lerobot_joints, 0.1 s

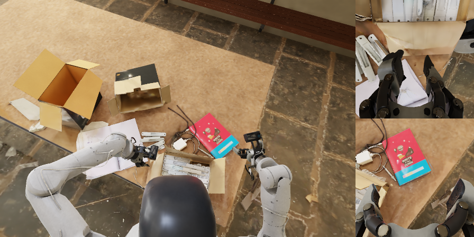R joints -78 -52 111 -124 -39 -4 79, 458 -350 254, 78 20 -60, 24 -97 -1, 121. L joints -22 -46 38 -93 29 -44 -11, 411 136 121, -5 -50 -86, -99 15 -3, 32. Camera 70 -4 1225, 48 -1 -88, 0 -100 2
{"right_j1.pos": -77.9, "right_j2.pos": -52.4, "right_j3.pos": 111.0, "right_j4.pos": -124.4, "right_j5.pos": -39.0, "right_j6.pos": -3.8, "right_j7.pos": 79.0, "right_grip.pos": 100, "left_j1.pos": -22.2, "left_j2.pos": -46.2, "left_j3.pos": 38.3, "left_j4.pos": -93.1, "left_j5.pos": 29.3, "left_j6.pos": -44.1, "left_j7.pos": -11.3, "left_grip.pos": 27}

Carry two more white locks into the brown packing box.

{"right_j1.pos": -77.9, "right_j2.pos": -52.4, "right_j3.pos": 111.0, "right_j4.pos": -124.4, "right_j5.pos": -39.0, "right_j6.pos": -3.8, "right_j7.pos": 79.0, "right_grip.pos": 100, "left_j1.pos": -19.6, "left_j2.pos": -40.8, "left_j3.pos": 40.0, "left_j4.pos": -90.3, "left_j5.pos": 24.3, "left_j6.pos": -37.8, "left_j7.pos": -12.0, "left_grip.pos": 37}
